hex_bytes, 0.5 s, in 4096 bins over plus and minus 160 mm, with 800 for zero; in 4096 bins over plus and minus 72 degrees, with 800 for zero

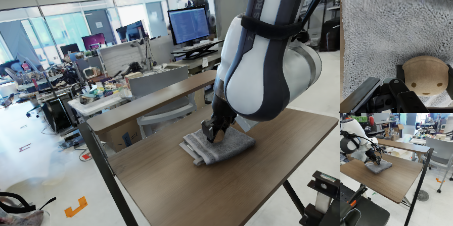R 77 324 496, -23 91 33, -81 1 -58, 46. Camera 361, -9 40 91, 98 21 0

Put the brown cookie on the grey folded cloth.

7FA8058027FF807802EF6
